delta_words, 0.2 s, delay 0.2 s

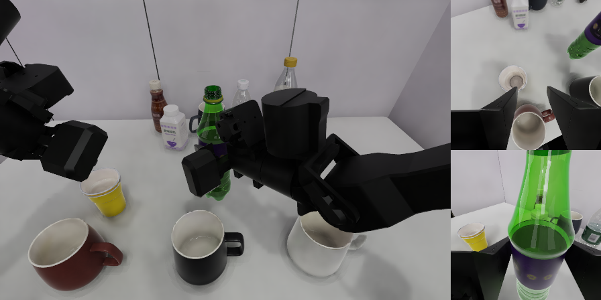R -25 243 323, -63 25 73, 76 0 65, 56. L -220 215 247, 18 85 49, 94 -1 -34, 39. Camera 404, 0 63 78, 100 0 0

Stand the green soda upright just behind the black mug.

R left 18 down 16 near 13 ccw 1 close 12 L tipaway 0 open 1
